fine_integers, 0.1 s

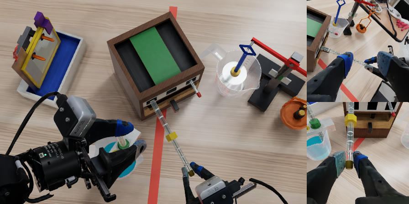R 220 -64 136, 75 54 -38, 59 -81 2, 10. L 240 29 263, 49 -80 -35, -69 -60 41, 34. Camera 132 -12 818, 28 4 -96, 13 -99 0
21977,-6448,13601,-22516,-7435,-15090,970,24043,2912,26343,20110,-5843,10811,3360

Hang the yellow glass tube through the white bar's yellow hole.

21626,-6914,14394,-21226,-7177,-16651,0,24310,496,28784,19624,-4574,9752,3352
